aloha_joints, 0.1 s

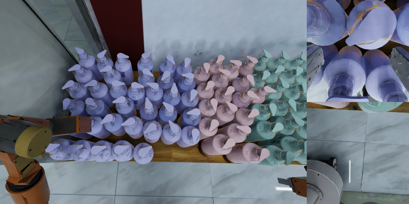R joints 74 24 -43 -115 92 67 63, 358 -448 230, 2 4 -100, -1 -100 -4, 84. L joints -11 99 -87 -87 12 132 -22, 551 279 247, 19 2 -98, 8 -100 0, 52. Camera 445 24 750, 36 -3 -93, -4 -100 2
[-0.195, 1.725, -1.522, -1.524, 0.212, 2.299, -0.383, 0.62, 1.300, 0.427, -0.758, -2.006, 1.607, 1.165, 1.102, 1.00]

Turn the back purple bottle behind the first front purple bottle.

[-0.244, 1.592, -1.522, -1.433, -0.036, 2.316, -0.041, 0.62, 1.300, 0.427, -0.758, -2.006, 1.607, 1.165, 1.102, 1.00]
